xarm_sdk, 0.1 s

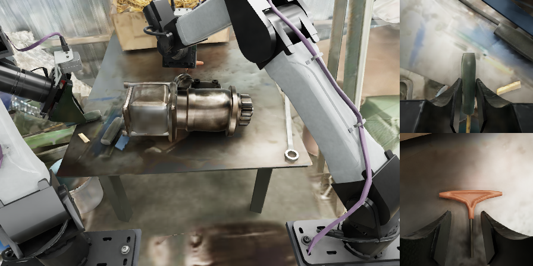R 560 51 25, 85 -15 -50, -18 -98 0, 43. L 331 299 23, 28 -71 -64, -93 -37 0, 20. Camera -181 24 428, 73 -2 -69, -5 -100 -2
right.set_servo_cartesian([560.1, 51.1, 24.7, -179.5, -59.8, -10.6])
right.set_gripper_position(422)
left.set_servo_cartesian([330.5, 299.1, 23.0, -179.9, -49.9, -68.4])
left.set_gripper_position(196)

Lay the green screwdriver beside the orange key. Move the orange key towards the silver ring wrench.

right.set_servo_cartesian([554.8, 47.5, 9.3, -180.6, -59.1, -9.7])
right.set_gripper_position(0)
left.set_servo_cartesian([330.5, 299.1, 23.0, -179.8, -49.8, -68.5])
left.set_gripper_position(0)
